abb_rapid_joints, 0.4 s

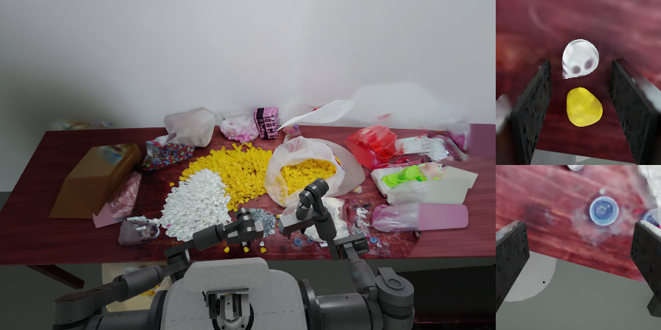R joints 143 -82 -109 -101 36 146 22, 381 -266 114, 0 0 -100, 26 -97 0, 61. L joints -120 -116 161 -74 -22 107 -86, 385 -35 12, -1 0 -100, 14 -99 0, 34. Camera -98 -32 1252, 62 -3 -79, -7 -100 -1
T_ROB_R: MoveAbsJ [142.5,-81.5,-108.6,-100.9,36.1,145.6,21.5], vmax, fine, tool0;
T_ROB_R: g_MoveTo 60.5;
T_ROB_L: MoveAbsJ [-120.4,-115.9,160.7,-73.9,-22.0,106.8,-85.9], vmax, fine, tool0;
T_ROB_L: g_MoveTo 33.5;

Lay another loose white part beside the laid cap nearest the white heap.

T_ROB_R: g_MoveTo 60.4;
T_ROB_L: MoveAbsJ [-122.2,-114.6,160.0,-79.1,-24.5,111.0,-87.3], vmax, fine, tool0;
T_ROB_L: g_MoveTo 33.6;
